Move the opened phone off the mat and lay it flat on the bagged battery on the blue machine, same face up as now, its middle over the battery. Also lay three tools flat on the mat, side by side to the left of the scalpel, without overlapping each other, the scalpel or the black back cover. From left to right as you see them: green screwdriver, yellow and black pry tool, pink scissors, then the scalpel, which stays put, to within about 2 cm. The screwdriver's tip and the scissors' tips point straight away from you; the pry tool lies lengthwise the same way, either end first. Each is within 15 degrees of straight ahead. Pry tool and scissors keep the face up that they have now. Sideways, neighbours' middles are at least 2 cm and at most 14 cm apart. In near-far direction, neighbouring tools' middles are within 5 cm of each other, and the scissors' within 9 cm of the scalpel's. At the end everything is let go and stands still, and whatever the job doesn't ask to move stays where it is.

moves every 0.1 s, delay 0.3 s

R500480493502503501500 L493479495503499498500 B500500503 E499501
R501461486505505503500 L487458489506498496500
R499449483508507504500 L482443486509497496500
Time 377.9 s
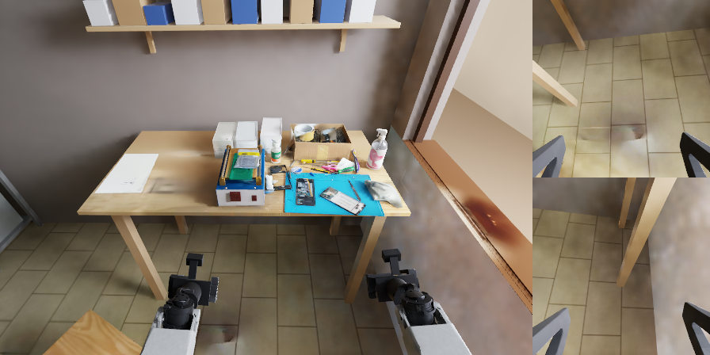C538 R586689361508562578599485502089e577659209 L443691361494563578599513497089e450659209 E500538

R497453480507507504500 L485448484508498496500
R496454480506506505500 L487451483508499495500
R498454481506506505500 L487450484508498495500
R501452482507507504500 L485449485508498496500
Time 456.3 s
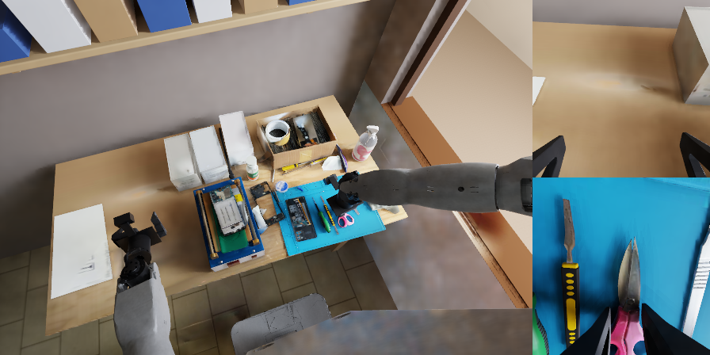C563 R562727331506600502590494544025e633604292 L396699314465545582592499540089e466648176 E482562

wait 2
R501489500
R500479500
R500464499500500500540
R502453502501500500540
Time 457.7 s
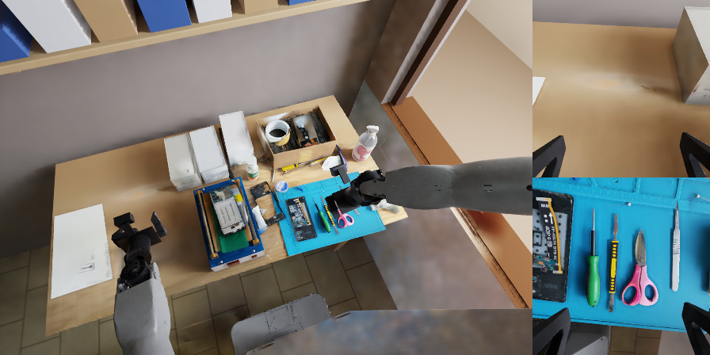C563 R556697324491598519592501540088e649589287 L396699314465545582592499540089e466648176 E482562

hold
hold
hold
hold
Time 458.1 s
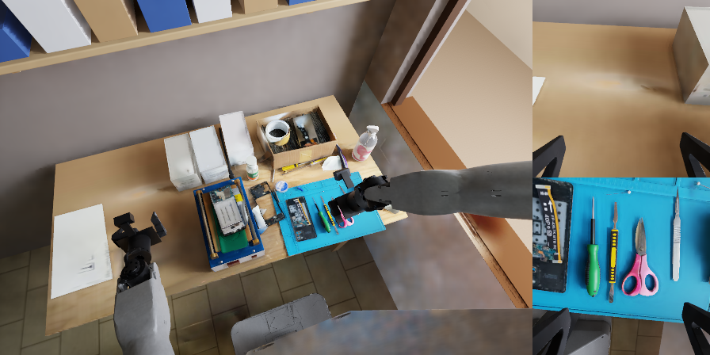C563 R558698323492598518592500540088e650589285 L396699314465545582592499540089e466648176 E482562

hold
hold
hold
hold
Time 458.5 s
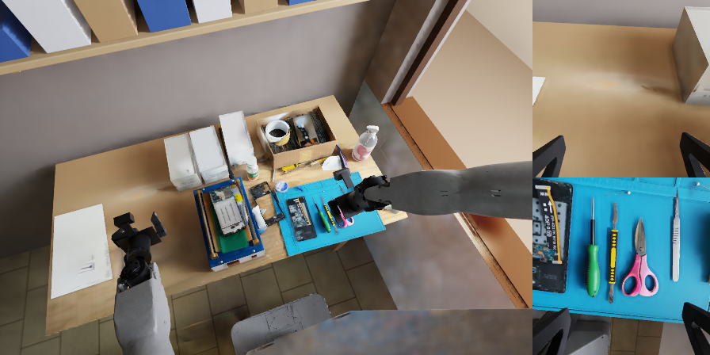C563 R558698323492598519592500540088e650589285 L396699314465545582592499540089e466648176 E482562

hold
hold
hold
hold
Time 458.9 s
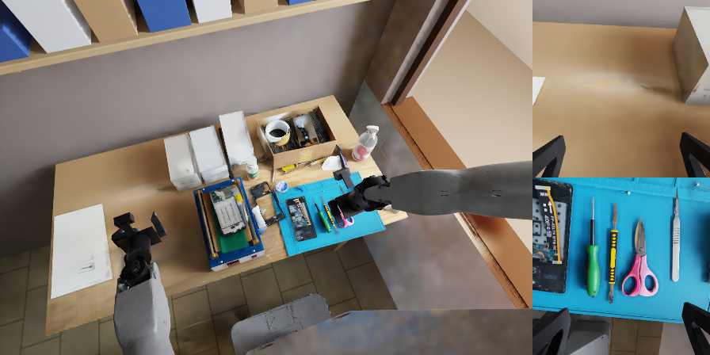C563 R558698323492598519592500540088e650589285 L396699314465545582592499540089e466648176 E482562

done
